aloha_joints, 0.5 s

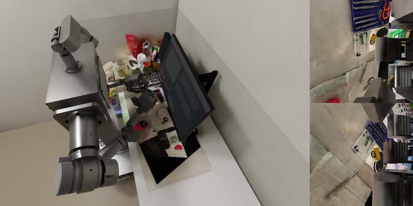R joints -127 121 -134 97 104 -19 35, 303 82 106, 10 48 -87, -96 -17 -21, 5, tips -62 -83 121, -60 -94 119, -34 -105 112, -6 -90 64. L joints -32 -113 -82 110 -140 -50 -37, 292 139 129, 14 -67 -73, 98 19 1, 0, tips -58 99 109, -55 108 108, -23 103 97, -11 105 32. Camera 181 -537 973, 16 55 -82, 96 -28 0
[-0.551, -1.977, -1.424, 1.919, -2.447, -0.881, -0.650, 0.00, -0.058, 0.099, 0.109, -0.055, 0.108, 0.108, -0.023, 0.103, 0.097, -0.011, 0.105, 0.032, -2.221, 2.109, -2.335, 1.688, 1.807, -0.330, 0.608, 0.04, -0.062, -0.083, 0.121, -0.060, -0.094, 0.119, -0.034, -0.105, 0.112, -0.006, -0.090, 0.064]

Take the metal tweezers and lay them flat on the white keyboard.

[-0.548, -1.972, -1.427, 1.934, -2.445, -0.874, -0.660, 0.00, -0.057, 0.099, 0.109, -0.055, 0.108, 0.108, -0.023, 0.103, 0.097, -0.011, 0.105, 0.032, -2.219, 2.106, -2.337, 1.686, 1.805, -0.327, 0.607, 0.04, -0.062, -0.083, 0.121, -0.060, -0.094, 0.118, -0.034, -0.105, 0.112, -0.006, -0.090, 0.064]
